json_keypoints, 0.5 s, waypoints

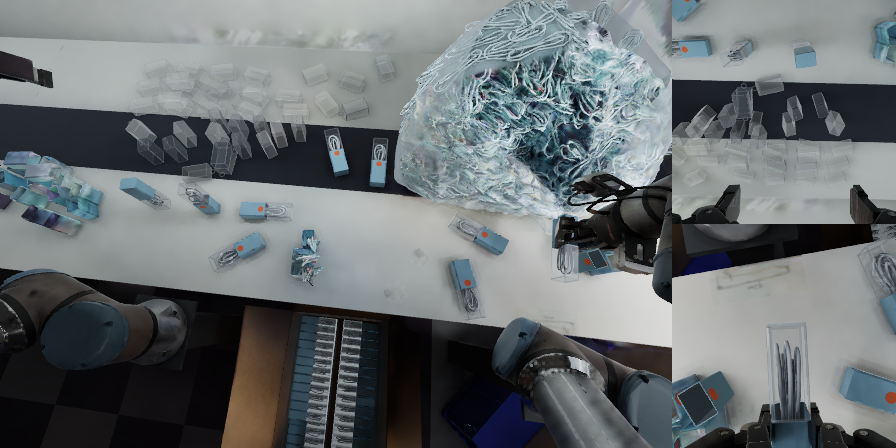R 289 -447 126, -1 -1 -100, 19 98 -1, 31. L 379 535 420, 48 0 -88, 0 100 0, 88. Camera 84 -8 754, 30 9 -95, 12 -99 -6
{"right": {"points": [289.3, -446.4, 245.8, 283.8, -472.0, 126.0, 293.4, -422.2, 125.7]}, "left": {"points": [320.9, 534.8, 524.9, 378.5, 588.4, 419.6, 378.7, 480.9, 419.8]}}

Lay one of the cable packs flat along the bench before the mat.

{"right": {"points": [335.6, -336.5, 248.1, 319.9, -338.7, 127.7, 308.6, -304.4, 134.2]}}
